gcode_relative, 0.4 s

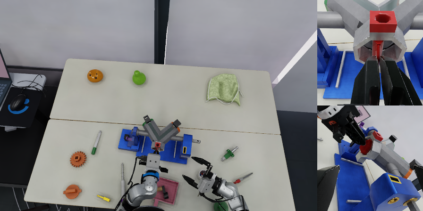R 257 -128 185, 49 87 -8, 71 -34 61, 81. L 322 5 146, 93 -9 -36, -10 -100 0, 3. Camera 39 -18 1109, 47 3 -88, 6 -100 0

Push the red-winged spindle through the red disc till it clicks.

T1 G91 G1 X-2.6 Y-29.9 Z-15.3 A-11.0 B3.6 C1.1 S81.8
T2 G91 G1 X0.8 Y-1.6 Z0.4 A0.1 B1.2 C0.0 S0.0
